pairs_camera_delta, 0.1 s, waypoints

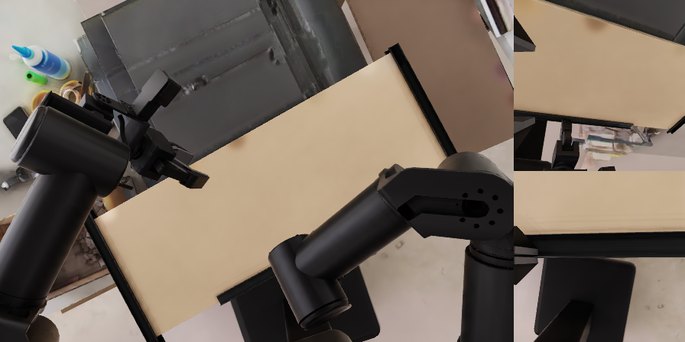R 109 198 874, 5 5 100, 48 87 -7, 3. L -115 -2 720, 63 29 72, 50 56 -66, 65. Camera 910, -2 1 -100

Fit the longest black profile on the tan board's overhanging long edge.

R: position x=-1 y=-4 z=+0 rotation rx=+0.5 ry=-0.2 rz=-0.1 grip=-3 | L: position x=+0 y=+0 z=+0 rotation rx=+0.1 ry=+0.0 rz=-0.1 grip=+2
